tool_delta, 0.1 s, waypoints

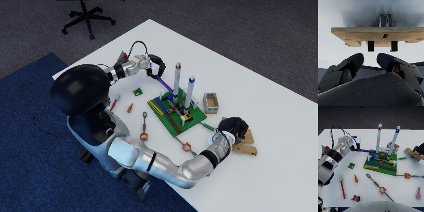R 324 722 377, 72 69 1, -1 0 100, 22, tips -13 69 128, -13 99 126, -49 43 59. L -13 730 714, 14 97 -21, 80 1 60, 15, tips 6 71 125, 7 92 131, 46 40 57. Camera 794, 0 81 58, 100 0 0

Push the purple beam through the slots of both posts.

R500500499500500500505t500501500i500499500 L493503500500502502485t500500500i500500500
